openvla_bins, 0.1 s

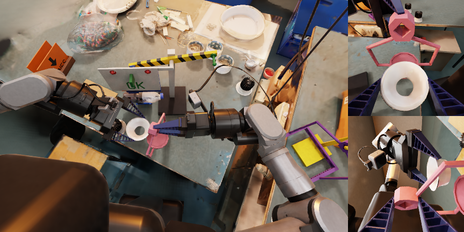R -50 37 501, -100 0 0, 0 36 93, 40. L -120 41 563, 82 45 35, -34 88 -34, 81. Camera 762, 0 -35 -94

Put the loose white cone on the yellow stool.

128 128 128 128 128 128 66 126 127 128 128 128 128 172
